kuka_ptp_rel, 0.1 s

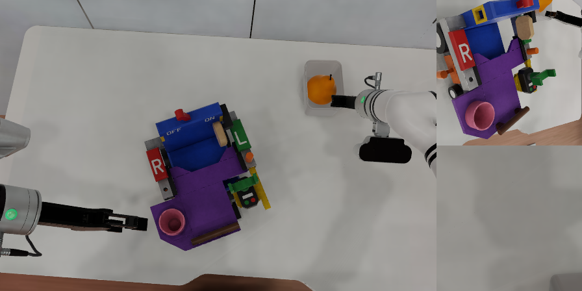R joints 54 97 -119 -29 -113 -44 7, 540 -251 54, 44 10 -89, -1 99 10, 2. L joints -15 -75 76 106 70 100 -215, 229 157 301, -2 -71 -71, -2 -71 71, 59. Camera 160 18 920, 30 1 -95, 2 -100 0

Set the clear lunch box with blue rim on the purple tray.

R: PTP_REL {A1 -0.07, A2 -0.12, A3 0.02, A4 -0.28, A5 0.00, A6 -0.07, A7 0.10}
R: GRIP(0.0)
L: GRIP(60.8)
